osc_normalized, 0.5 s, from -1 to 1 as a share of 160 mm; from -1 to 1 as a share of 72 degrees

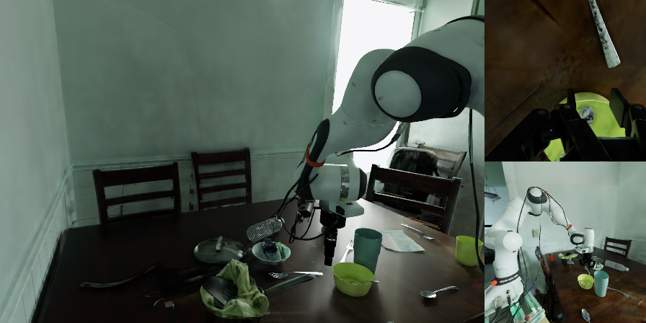R 258 482 85, -2 1 -100, 94 35 -2, 40. Camera -563 163 573, 75 62 -22, 64 -77 2

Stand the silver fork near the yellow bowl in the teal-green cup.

[0.023, 0.169, -0.214, 0.065, 0.048, 0.226, 0.09]
